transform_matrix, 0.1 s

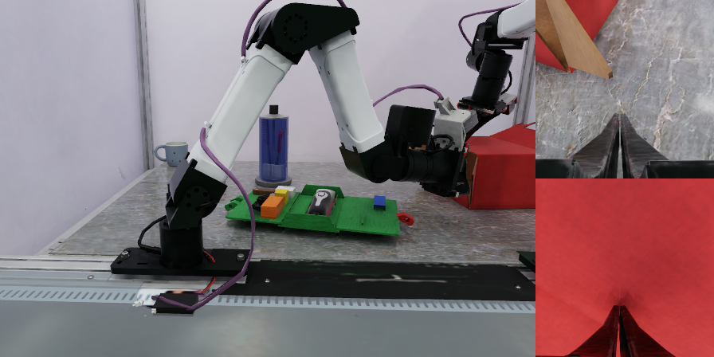R 416 -274 139, 17 9 -98, -75 -64 -19, 0. L 213 -197 78, 48 -87 -15, -88 -48 -2, 0. Camera -551 157 300, 96 4 -26, 4 -100 0
right matrix: 0.641 -0.747 0.175 0.416 -0.766 -0.636 0.095 -0.274 0.040 -0.195 -0.980 0.139; gripper: 0.000
left matrix: 0.053 -0.878 0.476 0.213 -0.141 -0.479 -0.866 -0.197 0.989 -0.021 -0.150 0.078; gripper: 0.000

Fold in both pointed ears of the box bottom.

right matrix: 0.627 -0.759 0.176 0.421 -0.771 -0.636 0.005 -0.297 0.109 -0.139 -0.984 0.128
left matrix: 0.055 -0.862 0.504 0.211 -0.107 -0.507 -0.855 -0.213 0.993 -0.006 -0.120 0.092
